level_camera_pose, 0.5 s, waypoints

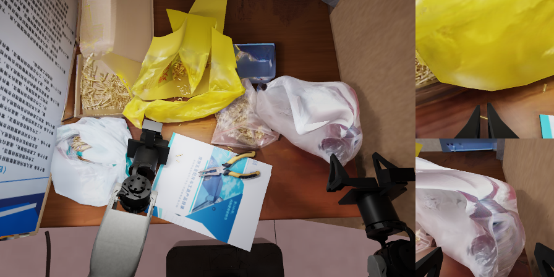R 323 549 96, -2 37 93, 100 0 3, 89. L -141 682 202, 6 51 86, 96 19 -19, 7. Camera 694, 1 97 25, 100 -1 0
R581637274498537593600500503089 L465671301506551586596519481007

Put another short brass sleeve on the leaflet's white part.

L465669300507552585596519481005
